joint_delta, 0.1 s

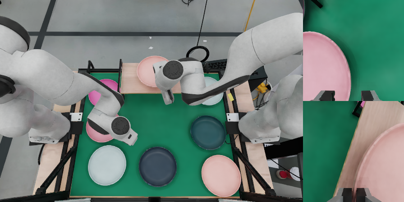R joints -11 8 0 -135 -30 149 35, 162 -33 214, 29 10 -95, 90 31 31, 5. L joints 6 12 -18 -153 23 150 -40, -42 193 81, 15 21 -97, -50 -82 -26, 30. Camera -269 16 1007, 40 0 -92, 0 -100 0

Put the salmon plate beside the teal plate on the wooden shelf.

R502534493498477533525495 L479578547506572559449501
